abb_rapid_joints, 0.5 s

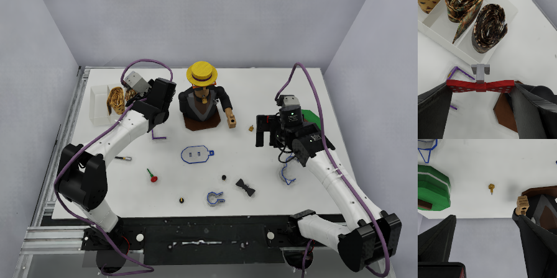R joints 19 63 56 -38 9 12, 292 -227 180, 71 7 -70, -7 100 4, 91. L joints -28 96 76 -26 -44 -62, 433 190 176, 76 39 -52, 61 -70 37, 69. Camera -170 17 962, 50 -3 -87, -2 -100 3
T_ROB_R: MoveAbsJ [18.6,63.4,56.2,-37.6,8.8,12.1], vmax, fine, tool0;
T_ROB_R: g_MoveTo 91.4;
T_ROB_L: MoveAbsJ [-27.5,96.0,76.3,-26.3,-43.8,-61.5], vmax, fine, tool0;
T_ROB_L: g_MoveTo 69.0;

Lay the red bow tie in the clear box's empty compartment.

T_ROB_L: MoveAbsJ [-11.7,96.4,76.2,-28.8,-30.9,-68.5], vmax, fine, tool0;
T_ROB_L: g_MoveTo 28.7;
